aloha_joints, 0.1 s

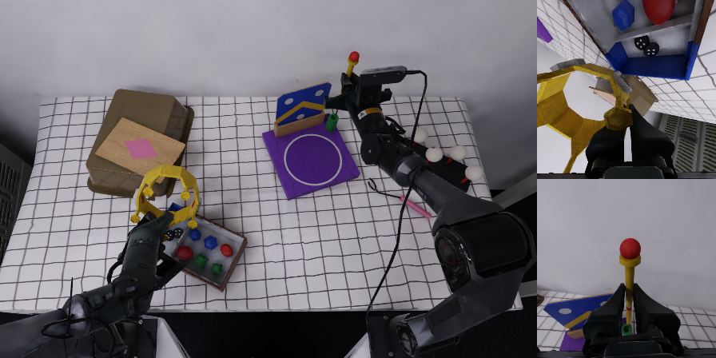R joints 14 102 -63 18 -23 -16, 523 -193 236, 96 12 -26, 13 -99 1, 11. L joints -55 63 -15 71 50 26, 231 247 127, 76 18 -63, -53 73 -43, 5. Camera 0 3 850, 41 -2 -91, -1 -100 1
[-0.968, 1.096, -0.270, 1.233, 0.873, 0.447, 0.05, 0.251, 1.783, -1.091, 0.316, -0.402, -0.275, 0.11]

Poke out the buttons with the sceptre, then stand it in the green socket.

[-0.968, 1.096, -0.270, 1.233, 0.873, 0.447, 0.00, 0.255, 1.836, -1.061, 0.264, -0.467, -0.207, 0.00]
